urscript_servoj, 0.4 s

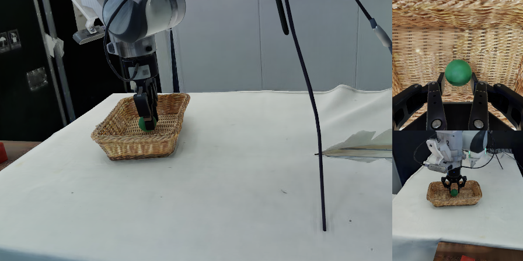R joints 13 40 -24 -102 20 136 -33, 639 -107 43, -4 -3 -100, 20 -98 2, 46. Camera 236 749 388, 30 -88 -37, -95 -28 -10
servoj([0.2325, 0.7066, -0.4271, -1.7722, 0.3502, 2.3723, -0.5838])
rq_move(122)

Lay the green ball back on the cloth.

servoj([0.2119, 0.7041, -0.4121, -1.7539, 0.3767, 2.3801, -0.5983])
rq_move(248)
